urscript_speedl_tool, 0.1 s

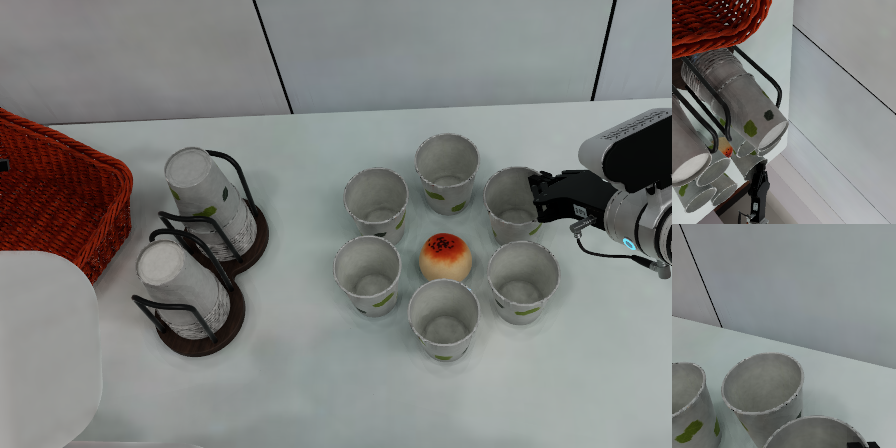R 115 728 437, -44 61 66, 88 13 47, 3. L -389 499 400, 91 34 25, 5 -67 75, 62. Camera 806, -13 87 48, 99 15 0

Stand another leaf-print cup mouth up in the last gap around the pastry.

speedl(in_tool([0.005, 0.006, -0.014, 0.00, 0.00, 0.00]), a=5) # right
rq_move(153) # right
speedl(in_tool([0.000, 0.000, 0.000, 0.00, 0.00, 0.00]), a=5) # left
rq_move(1) # left
